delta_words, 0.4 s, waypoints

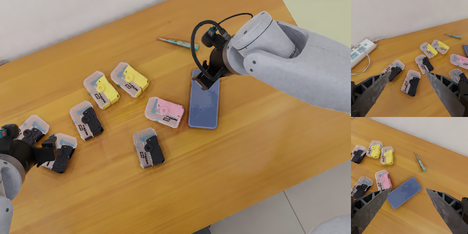R 77 841 354, -29 92 25, 66 0 75, 78. L -305 845 184, 1 81 59, 100 -4 4, 78. Camera 987, 0 96 27, 100 0 0

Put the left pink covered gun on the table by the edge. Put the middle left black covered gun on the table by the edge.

R left 69 down 41 near 48 tipnear 8 ccw 13 tipright 12 L right 7 down 45 near 8 tipnear 23 cw 16 tipleft 4
